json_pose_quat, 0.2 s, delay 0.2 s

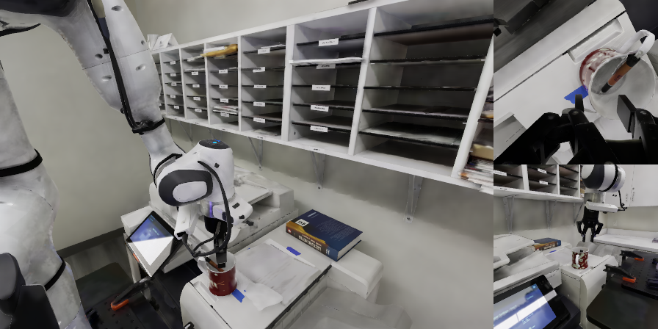R 370 -39 141, 6 7 -100, 63 77 9, 41. Camera 10 -467 616, 70 63 -33, 67 -74 -1
{"arm": {"position": [0.370, -0.039, 0.141], "rotation": [0.015, 0.338, 0.940, 0.042], "gripper": 0.041}}

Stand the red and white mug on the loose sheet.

{"arm": {"position": [0.369, -0.038, 0.118], "rotation": [0.015, 0.337, 0.941, 0.042], "gripper": 0.040}}
